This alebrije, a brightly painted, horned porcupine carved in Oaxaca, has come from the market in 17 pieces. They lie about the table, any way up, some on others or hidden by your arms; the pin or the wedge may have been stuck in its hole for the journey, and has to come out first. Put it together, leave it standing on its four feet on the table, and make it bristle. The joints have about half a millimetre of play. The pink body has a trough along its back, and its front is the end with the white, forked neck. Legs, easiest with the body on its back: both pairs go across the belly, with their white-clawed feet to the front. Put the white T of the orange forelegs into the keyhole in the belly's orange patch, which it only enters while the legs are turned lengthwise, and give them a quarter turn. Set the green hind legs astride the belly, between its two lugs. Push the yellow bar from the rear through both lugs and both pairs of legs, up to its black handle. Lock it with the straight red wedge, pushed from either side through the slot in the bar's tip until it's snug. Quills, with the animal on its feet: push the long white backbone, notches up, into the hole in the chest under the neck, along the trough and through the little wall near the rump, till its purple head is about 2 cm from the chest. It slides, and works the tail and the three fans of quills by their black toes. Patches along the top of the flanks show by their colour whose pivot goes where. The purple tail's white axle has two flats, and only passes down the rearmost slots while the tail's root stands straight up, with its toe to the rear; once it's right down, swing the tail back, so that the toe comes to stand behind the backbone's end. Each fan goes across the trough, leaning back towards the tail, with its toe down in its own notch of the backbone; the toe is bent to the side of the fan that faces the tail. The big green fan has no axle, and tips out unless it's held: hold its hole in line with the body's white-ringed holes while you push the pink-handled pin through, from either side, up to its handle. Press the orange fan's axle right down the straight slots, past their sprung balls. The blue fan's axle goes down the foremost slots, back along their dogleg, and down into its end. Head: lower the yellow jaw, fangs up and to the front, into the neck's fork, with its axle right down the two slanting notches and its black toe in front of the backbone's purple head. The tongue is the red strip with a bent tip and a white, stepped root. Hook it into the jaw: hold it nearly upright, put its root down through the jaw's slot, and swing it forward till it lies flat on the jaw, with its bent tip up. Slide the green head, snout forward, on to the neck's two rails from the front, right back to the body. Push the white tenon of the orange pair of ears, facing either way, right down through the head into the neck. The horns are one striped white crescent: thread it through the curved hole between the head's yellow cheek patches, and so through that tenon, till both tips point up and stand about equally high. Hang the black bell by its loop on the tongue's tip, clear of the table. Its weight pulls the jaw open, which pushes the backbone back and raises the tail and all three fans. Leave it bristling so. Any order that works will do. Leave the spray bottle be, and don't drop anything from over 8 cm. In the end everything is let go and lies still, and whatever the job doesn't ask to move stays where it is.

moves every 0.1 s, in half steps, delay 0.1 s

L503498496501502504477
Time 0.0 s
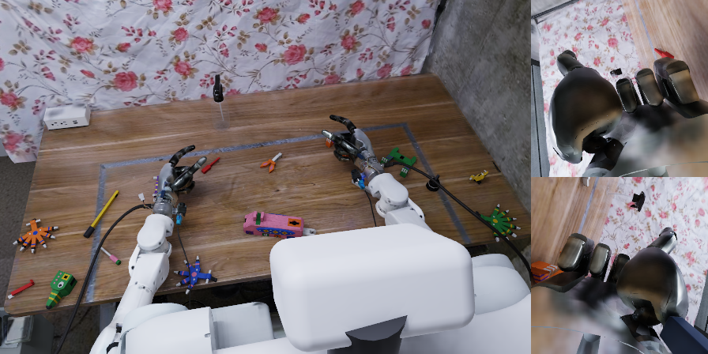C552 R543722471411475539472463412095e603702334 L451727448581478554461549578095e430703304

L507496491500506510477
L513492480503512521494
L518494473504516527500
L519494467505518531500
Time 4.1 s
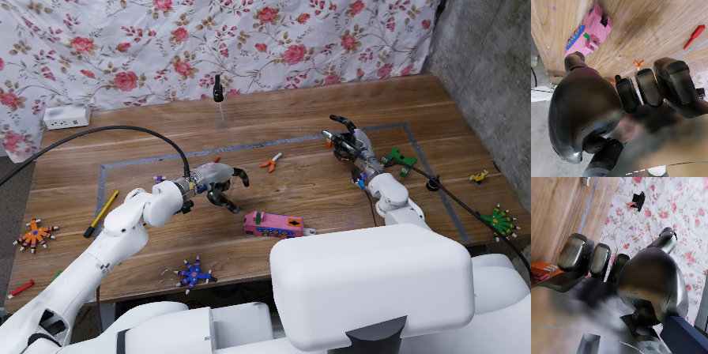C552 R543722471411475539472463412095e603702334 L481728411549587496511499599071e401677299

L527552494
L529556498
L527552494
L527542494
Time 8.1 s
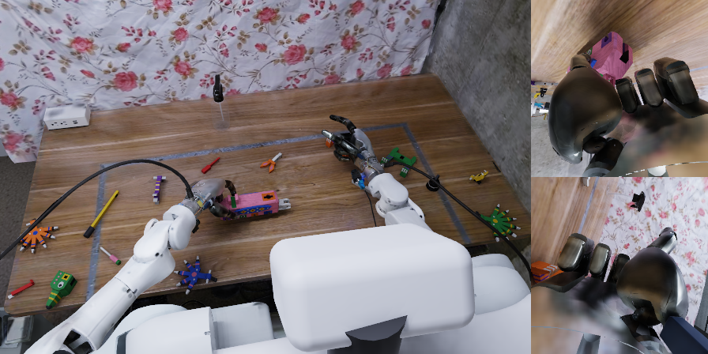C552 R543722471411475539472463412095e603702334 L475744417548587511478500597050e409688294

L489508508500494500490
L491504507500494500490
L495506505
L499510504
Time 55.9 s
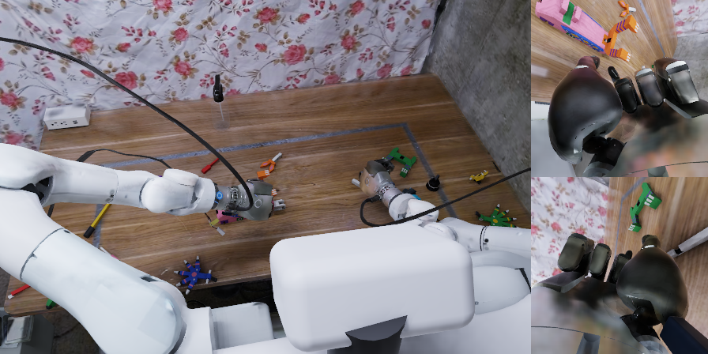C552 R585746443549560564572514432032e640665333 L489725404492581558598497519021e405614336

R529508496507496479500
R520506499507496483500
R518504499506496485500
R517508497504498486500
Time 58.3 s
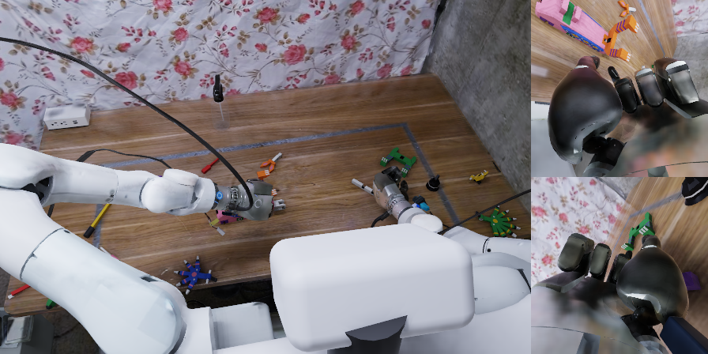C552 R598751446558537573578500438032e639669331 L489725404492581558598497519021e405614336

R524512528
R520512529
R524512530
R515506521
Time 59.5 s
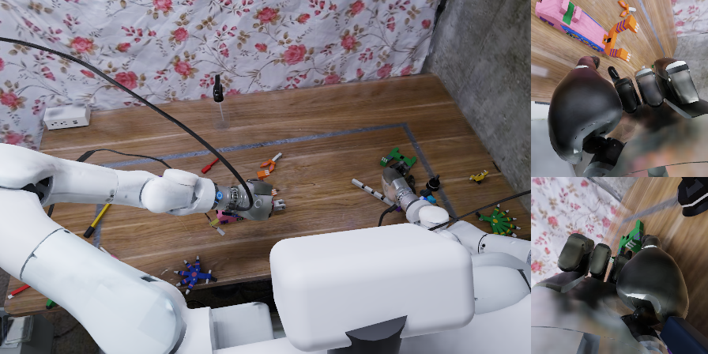C552 R607758457558536572578499437032e635676333 L489725404492581558598497519021e405614336

R501496508
R501496506504500501490
R501498506504500501490
R500500502502500500473
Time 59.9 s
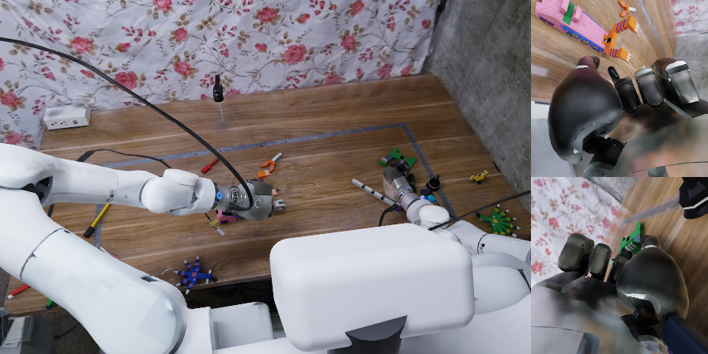C552 R608758458558536573578500437028e634676333 L489725404492581558598497519021e405614336

R498500502500500502477
R498500502500500502487
R498498502500500500487
R498498500500500500487
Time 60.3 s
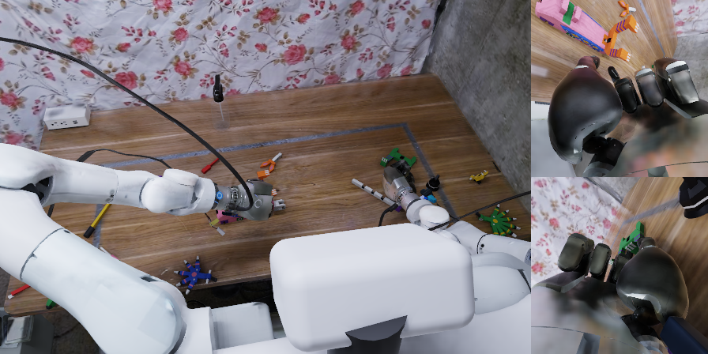C552 R608758458558536573578501437017e634677333 L489725404492581558598497519021e405614336

hold
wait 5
L485502504499504504500
L473504506499508508500
L447508514498514514500
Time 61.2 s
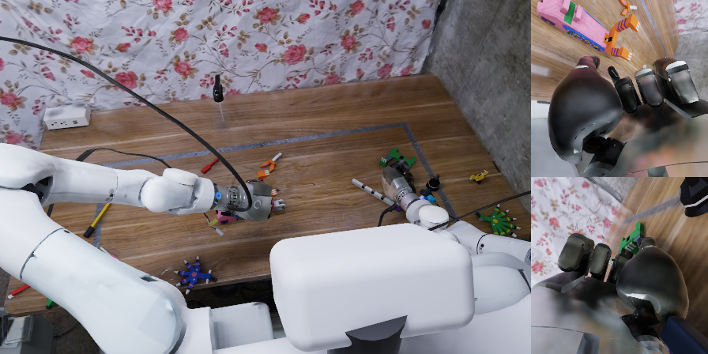C552 R607758458558536573578501437017e634677333 L488726403492581558599498517021e405614336

L430510518499518518500
L436508520499514518500
L438508519499514518500
L434510520499518520500e504496503
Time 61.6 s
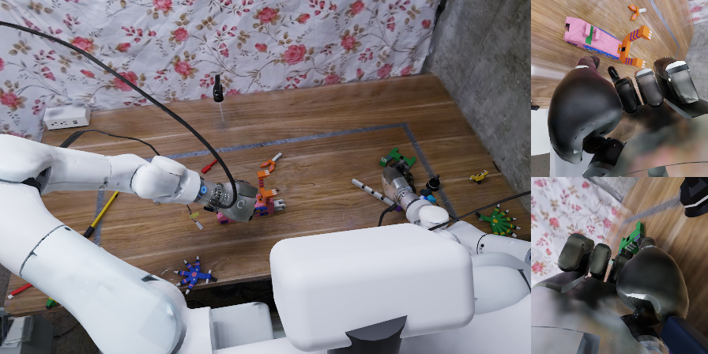C552 R607758458558536573578501437017e634677333 L477728405490581557599509505021e406610337

L432510518499516518500e500500502
L445506518498512514500
L453508513498510512500
L460506512500510512500
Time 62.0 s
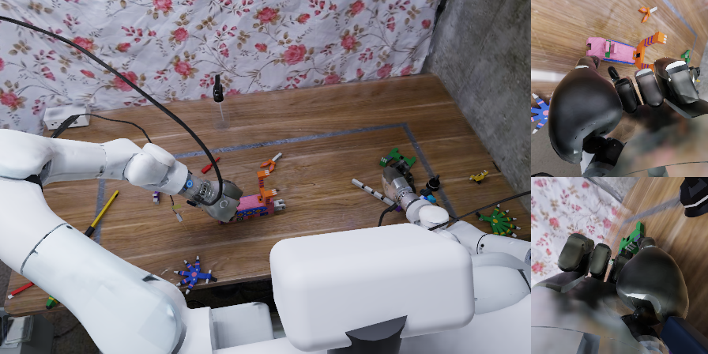C552 R607758458558536573578501437017e634677333 L466730408487581557598520494021e407609338

L466504509498508510500
L472504508499506508500e498506500
L478502509501504506500e494510497
L487502504500502502500
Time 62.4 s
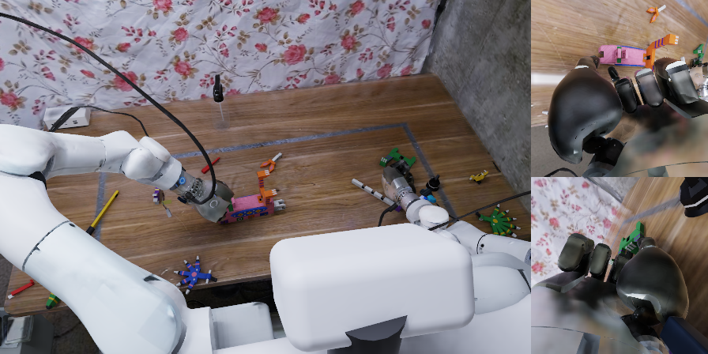C552 R607758458558536573578501437017e634677333 L459731409485580558596527488021e409609339

L486504502499504504500
L483502505
L483504503499504504500
L483504503
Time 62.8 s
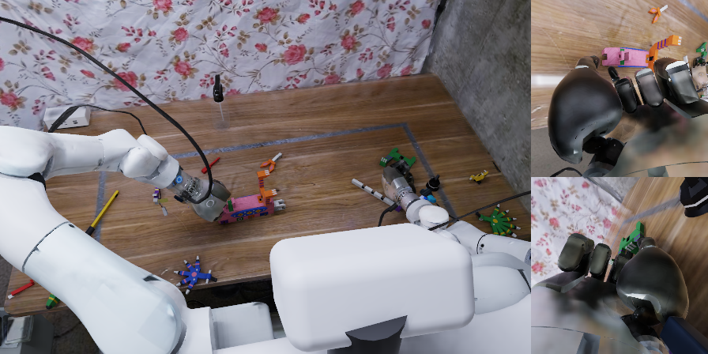C552 R607758458558536573578501437017e634677333 L457732410485580558595528486021e408610339

L492502501
L496502499
hold
hold
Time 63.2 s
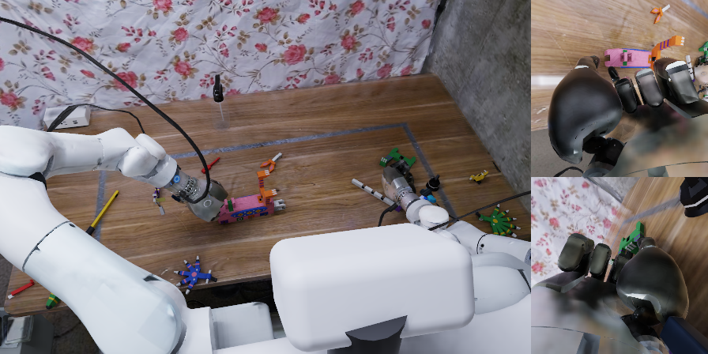C552 R607758458558536573578501437017e634676333 L455732410485580558594529485021e408610339

R500492500
R500484500
R490458498497502504490
R479438495497502506490
R455416491496502512490
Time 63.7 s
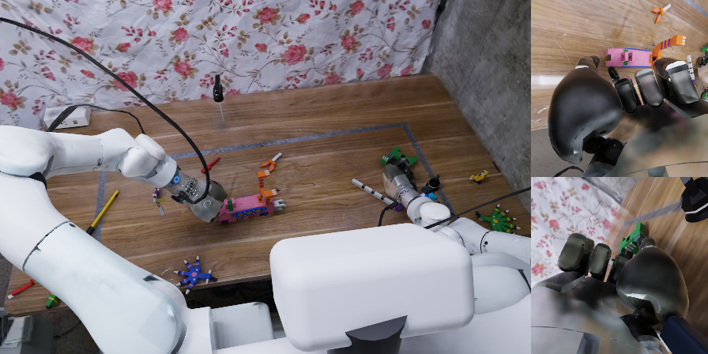C552 R607753457559538571577500436017e636672333 L455732410484580558594529485021e408610339

R440410485491504517490
R424410480489504521490
R418410479489506521490
R412416478488506522490e506476501
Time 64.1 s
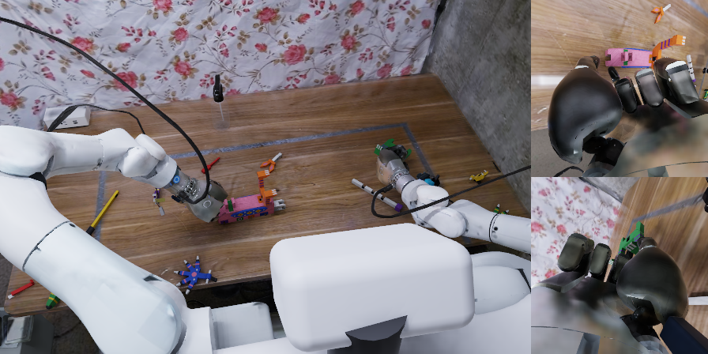C552 R596738453557550565573504432017e641662333 L455732410484580558594529485021e408610339

R410418478488506522490e501488504
R411422476488506524490
R407426473488506524490
R405428475488508526490
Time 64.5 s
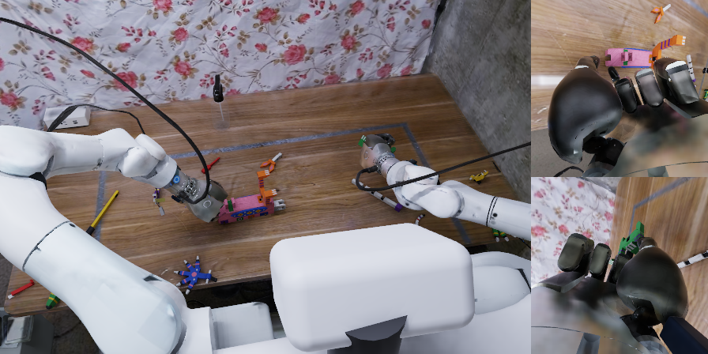C552 R580724447552565555568508427017e641659334 L455732410484580558594529485021e408610339

R401430474488508526490
R412440480490506523490e474544524
R422450484491504521490e470548522
R434460482491506521490
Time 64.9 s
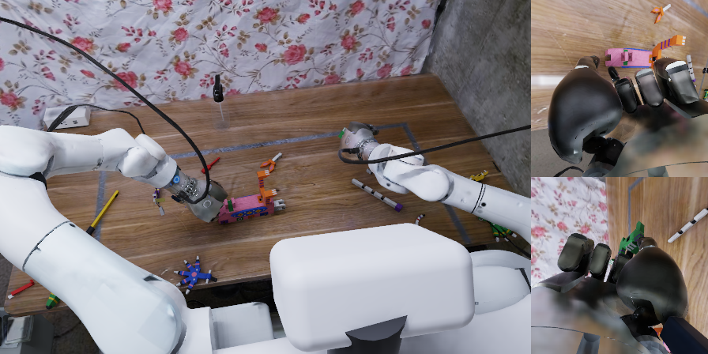C552 R563713441543578545562511422017e637664339 L455732410484580558594529485021e408610339

R432462481491506521490
R428464481491506521490
R428466481491506521490
R428472481489506521490
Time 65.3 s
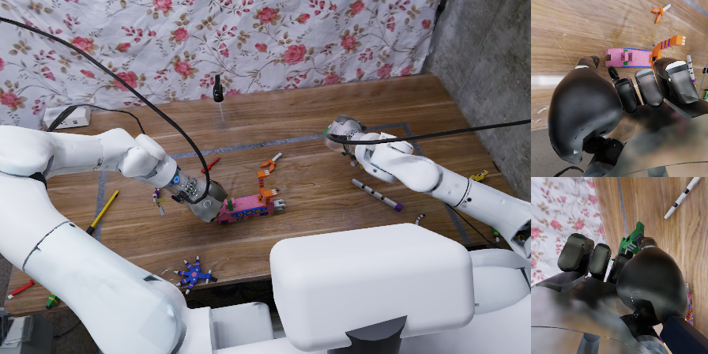C552 R550707437534586537556513418017e630672345 L455732410484580558594529485021e408610339

R426476478489506521490
R426478478489506521490
R427482476489506521490
R425486476489506521490e456508536
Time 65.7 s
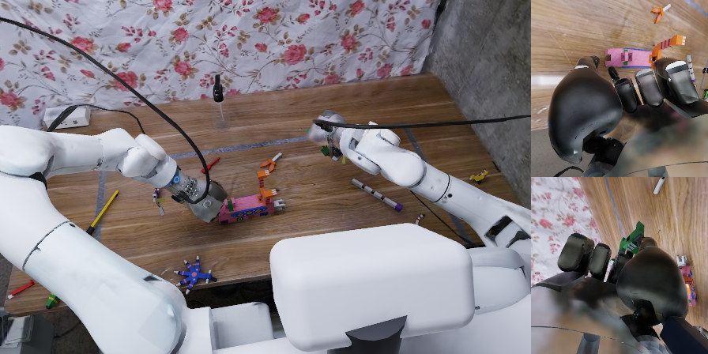C552 R537702432524593528550513414017e621678351 L455732410484580558594529485021e408610339

R425488476489506521490e460502536
R427492476487506518490
R423496474487506520490
R425498474489506521490
